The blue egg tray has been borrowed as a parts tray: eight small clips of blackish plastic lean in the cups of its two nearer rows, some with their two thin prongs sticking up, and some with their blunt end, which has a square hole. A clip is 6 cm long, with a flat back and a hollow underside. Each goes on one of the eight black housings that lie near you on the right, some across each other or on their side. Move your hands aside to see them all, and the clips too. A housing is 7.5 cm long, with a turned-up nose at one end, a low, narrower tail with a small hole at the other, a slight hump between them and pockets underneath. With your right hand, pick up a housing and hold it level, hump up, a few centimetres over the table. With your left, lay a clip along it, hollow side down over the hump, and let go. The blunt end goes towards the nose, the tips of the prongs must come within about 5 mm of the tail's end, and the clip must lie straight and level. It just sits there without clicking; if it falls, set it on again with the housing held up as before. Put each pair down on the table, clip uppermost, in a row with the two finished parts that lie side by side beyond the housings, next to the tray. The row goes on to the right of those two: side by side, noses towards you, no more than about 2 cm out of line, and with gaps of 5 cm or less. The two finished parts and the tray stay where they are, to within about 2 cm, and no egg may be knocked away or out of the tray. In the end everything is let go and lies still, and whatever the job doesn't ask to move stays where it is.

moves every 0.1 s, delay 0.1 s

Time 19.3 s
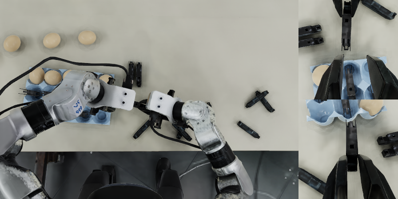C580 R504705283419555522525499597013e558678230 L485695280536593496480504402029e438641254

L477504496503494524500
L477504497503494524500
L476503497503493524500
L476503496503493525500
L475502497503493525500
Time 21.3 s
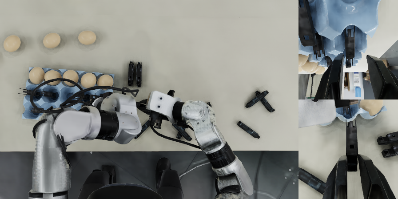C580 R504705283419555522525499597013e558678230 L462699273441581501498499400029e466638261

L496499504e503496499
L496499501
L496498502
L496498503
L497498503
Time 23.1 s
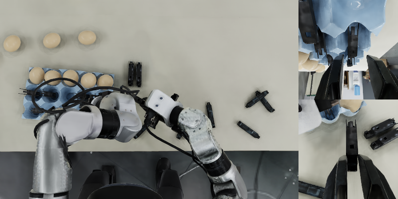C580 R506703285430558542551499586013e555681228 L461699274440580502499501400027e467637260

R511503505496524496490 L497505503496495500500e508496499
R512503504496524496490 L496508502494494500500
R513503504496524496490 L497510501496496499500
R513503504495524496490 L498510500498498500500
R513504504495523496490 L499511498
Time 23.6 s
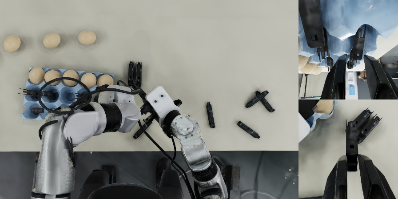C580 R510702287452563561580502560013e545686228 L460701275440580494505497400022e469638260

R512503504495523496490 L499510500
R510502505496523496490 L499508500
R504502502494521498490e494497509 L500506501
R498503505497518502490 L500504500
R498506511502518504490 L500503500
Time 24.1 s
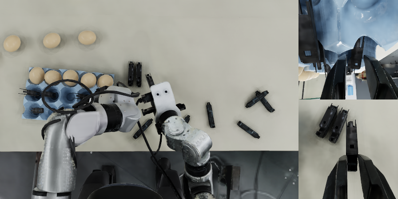C580 R515703289478566571595498531013e539687229 L460704275440580493506497400022e470640260

R499509519508518503490 L499502500499501500478
R498512523511517502490 L499502500499501500478e504497499
R497515521510514500490 L499502500499501500488e504496499
R496517517509510500490 L500502499499500500488
R495517508505505500490 L500502499499500499488
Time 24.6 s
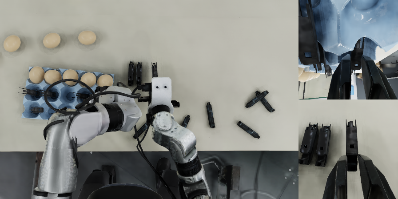C580 R516707297496557582600500504013e537688226 L460704275440580494506497400013e471639260

R496516503503502499490
R495511499 L500497499
R495507498 L500492499
R494504498 L500483499
R495503497 L500475500501501500490
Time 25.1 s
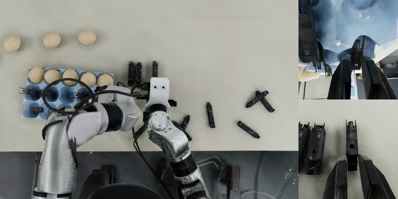C580 R516712299500554584600500499013e536688225 L460702275441580494505496400013e470636260

R495502497 L501476499500506498490
R495502497 L502482497499510496490
R495502497 L504489496499516494490
R496501498 L505494497499520492490
R497500499 L506497497499522492490
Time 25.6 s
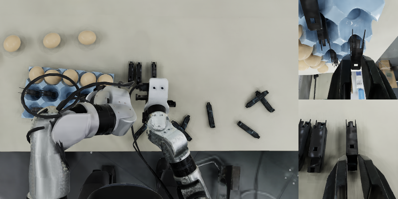C580 R515713299500554584600500500013e536689225 L460695275445583501492496400013e466628259

L507497498499523491490e487482494
L508497498498523492490
L506497496497522492490
L505499495496522492490
L505498497496522492490
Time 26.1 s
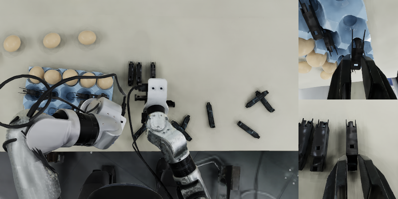C580 R515713299499554584600500501013e536689224 L462693275461591516457497410013e458621255

L506498497495523493490
L506498497495523493490
L505498496494523494490
L505498495494523494490
L505498495493523495490e477501491
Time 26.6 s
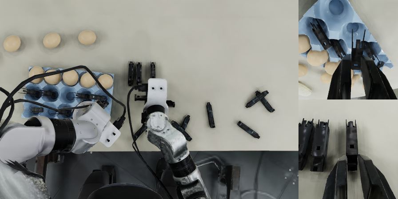C580 R515713299499554584600500501013e536689224 L465692275478596520429499429013e449617251

L505498495493522495490e475505492
L506497496493523495490
L508496498493524495490
L507496497493523496490
L506496497492523496490
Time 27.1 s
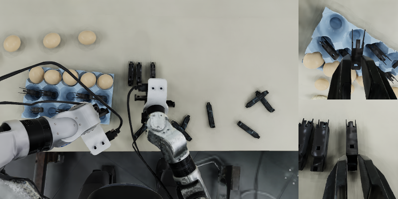C580 R515713299499554584600500501013e536689224 L467692274492599514410498456013e441618248

L506496496492522496490e490509498
L506496497492522497490e492510501
L507495497492522497490
L508494499493522497490
L507496498494517498490
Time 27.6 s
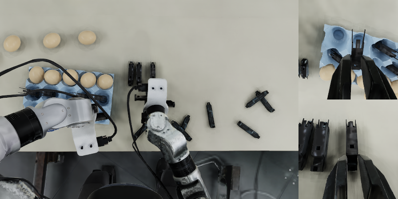C580 R515713299499554584600500501013e536689224 L468691273498600503401498487013e438620248

L506497498495512498490
L506497498497506498490
L505498499498502498490
L505498499
L505499499
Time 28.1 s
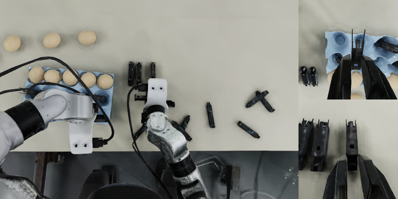C580 R515713299499554584600500501013e536689224 L469690272498600500400498497013e439621249

L506499499
L505499499
L503499499
hold
hold
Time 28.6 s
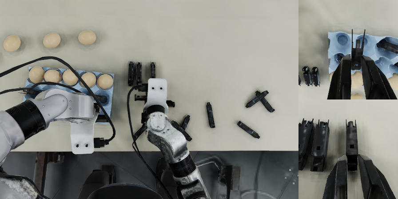C580 R515713299499554584600500501013e536689224 L470690272499600499400499497013e439621249

hold
R500500500500500500515
R500500500500500500515
R500500500500500500511
hold
hold
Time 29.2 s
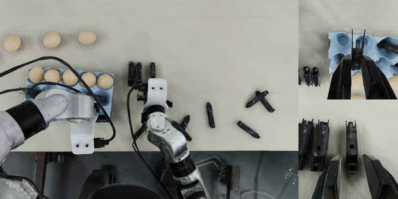C580 R515713299499554584600500501027e536689224 L470690272499600499400499497013e439621249

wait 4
R500496498
R501491496
R502484490500499501500
R504479485500497501500
R510481477501491501506
R516486471502486500506
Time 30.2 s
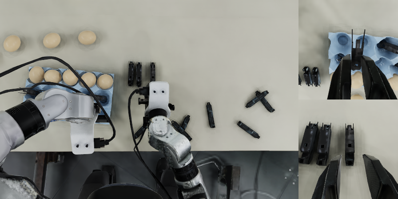C580 R517706294497554584600499505030e540688220 L470690272499600499400499497013e439621249

R518492468504482501500
R516492468505480502500
R511493478504485503500
R511491479505485504500
R516493476505483504500
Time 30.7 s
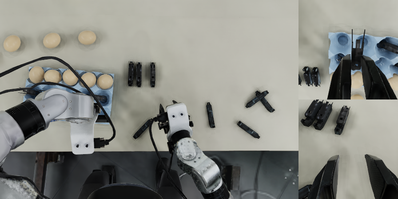C580 R524706280474551582595499531032e556683207 L470690272499600499400499497013e439621249

R517494480505487502500
R516490483507486503500
R518491480506485502500
R520494481505487500500
R517492487506489501500
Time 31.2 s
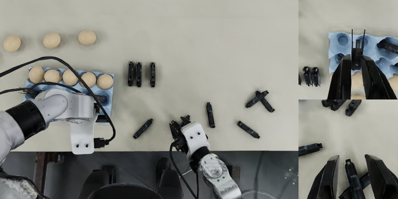C580 R531705269454547575585501552032e566671194 L470690272499600499400499497013e439621249

R516494489505490501500
R517497489504491500500
R515497490503493499500
R513498492503495499500
R511498495502496499500
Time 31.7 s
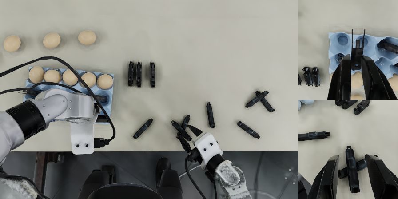C580 R535704264443542570577500563032e568666189 L470690272499600499400499497013e439621249

R511499496501497499500
R511500495501497499500
R511500494501497499500
R511500494501497499500
R510500495
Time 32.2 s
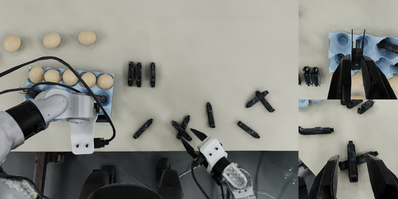C580 R536704262438540567573499568032e568664188 L470690272499600499400499497013e439621249

R508500498
R507500500
R507500500
R507500500
R507500500
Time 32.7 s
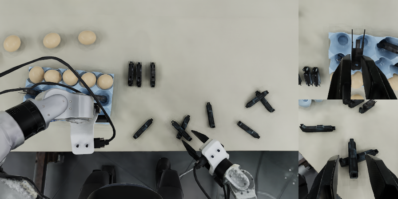C580 R537704261437540567572499569032e568663187 L470690272499600499400499497013e439621249

R504500501
R503500500
hold
hold
hold
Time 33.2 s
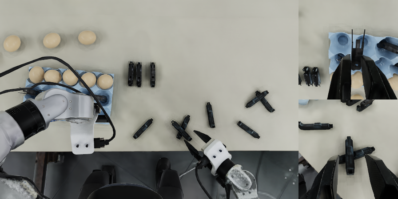C580 R539704261438541567573498568032e568663187 L470690272499600499400499497013e439621249

hold
R499504500499500498490
R499508500497500497490
R499514500496499496494
R498517500496499495500
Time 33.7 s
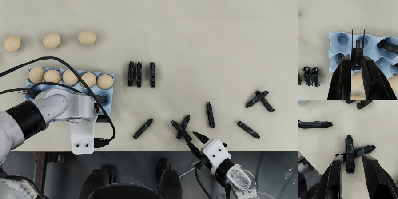C580 R538705261439544566573499569023e568663188 L470690272499600499400499497013e439621249

R500518500497500497500
R500516499
R500511499
R499506499
R498503500 L502500501500503500490
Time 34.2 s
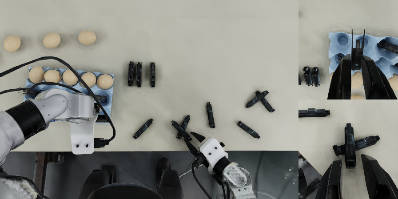C580 R539711261440547565573499568023e568665189 L470690272499600499400499497013e439621249

R498501500 L504500501500506500490
R498501500501499499478 L507501502501513499490
R499501500500499499478 L509502502501518499490
R499501500500499500488 L510503502500522500490
R499501500500500500488 L511503503500523500490
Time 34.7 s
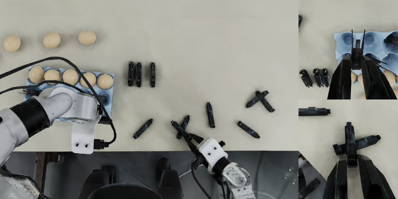C580 R539711261440547565573498569013e568666189 L474690273500600500401500517013e442621251

R499501500500500500488 L511503503500523500490
L510503503501523499490
R500496499 L511502503500524499490
R500491499 L510502503500524500490
R496484503500497500490 L511502504500523500490
